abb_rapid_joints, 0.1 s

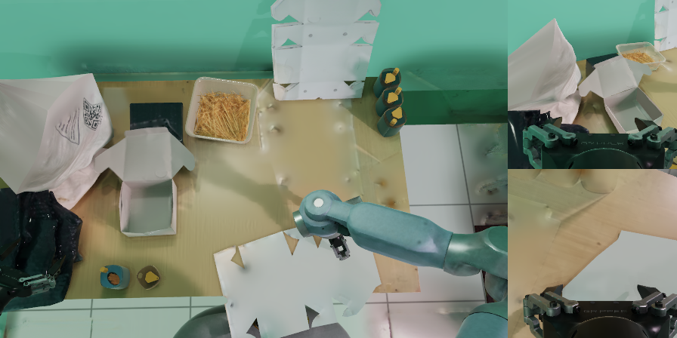R joints -9 52 -62 95 147 46 77, 338 -205 5, -2 -25 -97, -94 -32 10, 104. L joints 106 -63 -85 -114 -22 25 57, 295 462 252, 75 -28 -60, -36 -93 -2, 104. Camera 163 18 1208, 29 -1 -96, -2 -100 0
T_ROB_R: MoveAbsJ [-9.0,51.5,-62.0,95.5,147.4,45.8,77.3], vmax, fine, tool0;
T_ROB_R: g_MoveTo 103.6;
T_ROB_L: MoveAbsJ [106.3,-63.1,-85.3,-113.5,-21.9,24.7,57.0], vmax, fine, tool0;
T_ROB_L: g_MoveTo 103.6;

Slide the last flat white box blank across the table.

T_ROB_R: MoveAbsJ [-8.5,50.5,-61.9,97.3,147.4,45.8,77.5], vmax, fine, tool0;
T_ROB_R: g_MoveTo 103.4;
